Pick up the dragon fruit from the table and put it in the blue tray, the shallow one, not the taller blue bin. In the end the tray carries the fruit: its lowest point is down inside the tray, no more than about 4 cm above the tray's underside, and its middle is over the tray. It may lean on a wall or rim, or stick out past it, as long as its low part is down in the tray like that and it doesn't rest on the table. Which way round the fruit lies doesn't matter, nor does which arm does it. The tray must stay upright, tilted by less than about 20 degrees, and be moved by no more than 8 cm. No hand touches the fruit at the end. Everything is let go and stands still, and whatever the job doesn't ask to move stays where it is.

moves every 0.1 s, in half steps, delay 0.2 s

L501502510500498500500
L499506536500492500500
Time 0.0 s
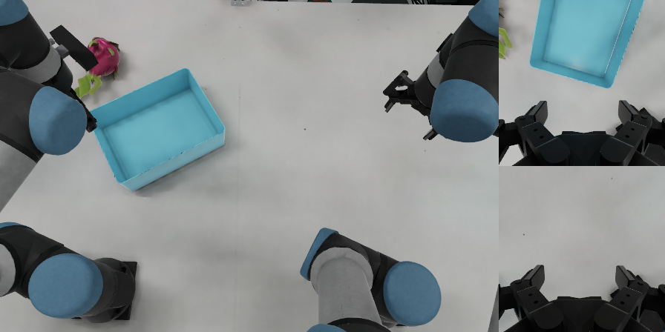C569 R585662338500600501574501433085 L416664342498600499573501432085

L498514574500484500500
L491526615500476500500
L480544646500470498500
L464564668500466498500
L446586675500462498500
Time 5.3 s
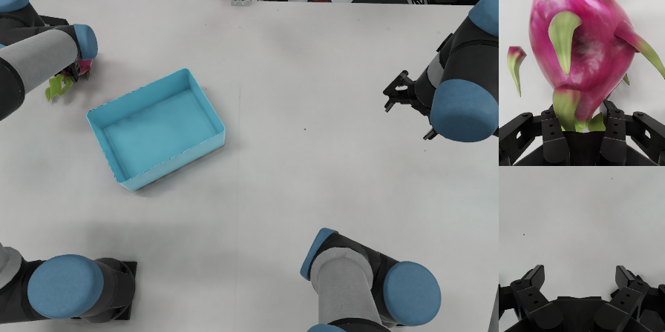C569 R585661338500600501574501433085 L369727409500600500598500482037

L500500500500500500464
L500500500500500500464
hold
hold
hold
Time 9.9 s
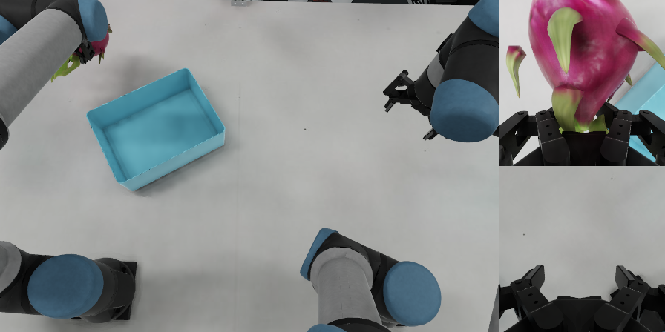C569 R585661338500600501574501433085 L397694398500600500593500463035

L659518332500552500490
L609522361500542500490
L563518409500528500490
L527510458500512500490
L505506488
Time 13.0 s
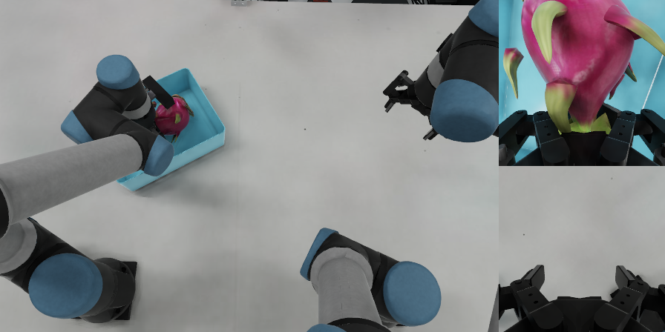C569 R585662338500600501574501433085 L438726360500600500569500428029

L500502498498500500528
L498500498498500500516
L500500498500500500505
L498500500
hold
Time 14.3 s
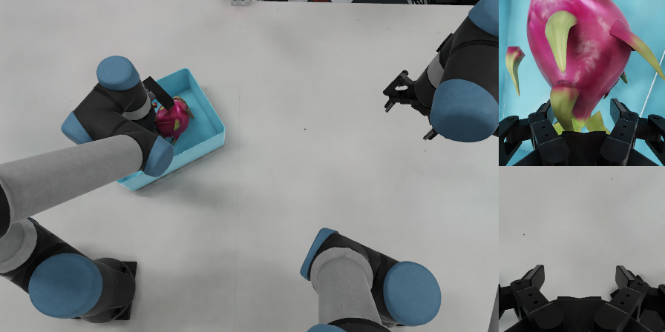C569 R585662338500600501574501433085 L438726360500600500569500428067

L500466500500500500505
L502464502
L502464502
L502464502
L500466500
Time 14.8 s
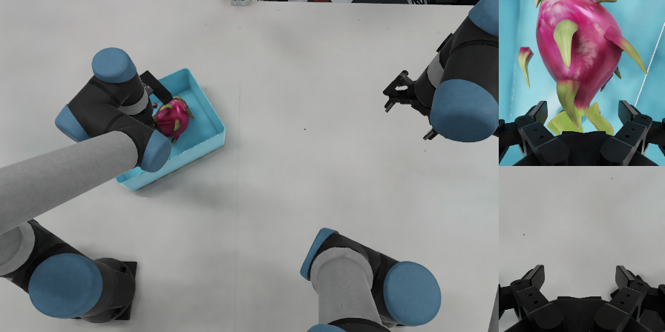C569 R585662338500600501574501433085 L438719360500600500569500428085

L500474500
L500474500
L502472502
L502464502
L502464502
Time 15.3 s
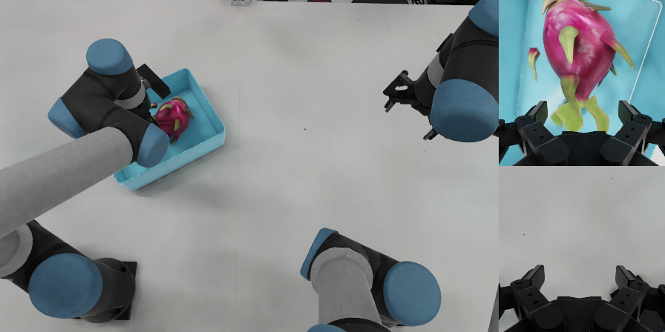C569 R585662338500600501574501433085 L438712360500600500569500428085

L500464500
L500466500
L500464500
L502476502
L502488502
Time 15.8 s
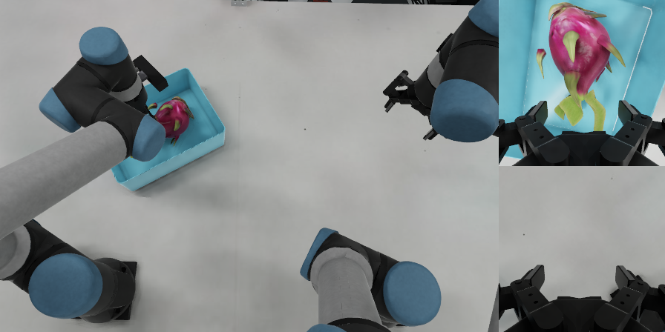C569 R585662338500600501574501433085 L438704360500600500569500428085

hold
hold
hold
hold
hold
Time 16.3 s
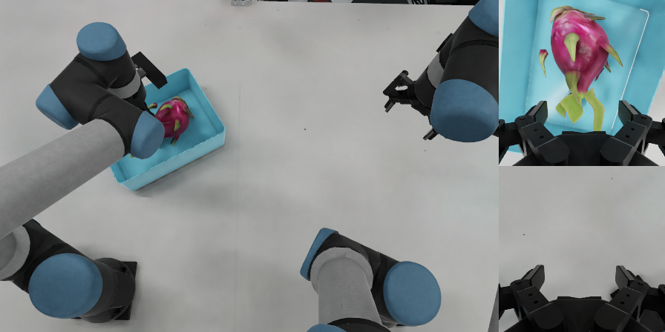C569 R585662338500600501574501433085 L438703360500600500569500428085

hold
hold
hold
hold
hold
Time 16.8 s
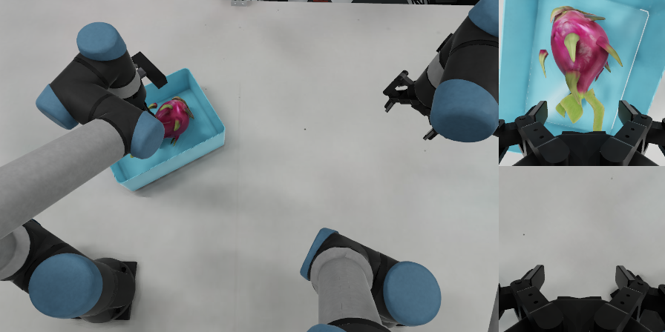C569 R585662338500600501574501433085 L438703360500600500569500428085

hold
hold
hold
hold
hold
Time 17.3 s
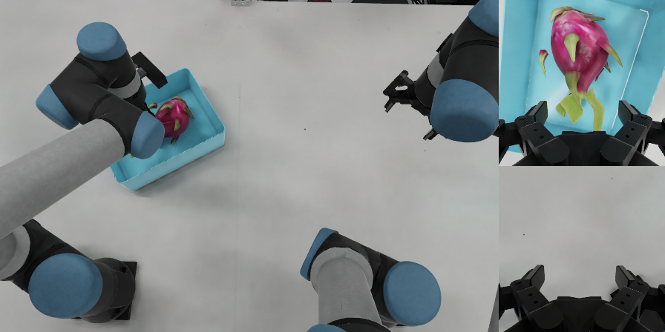C569 R585662338500600501574501433085 L438703360500600500569500428085

done
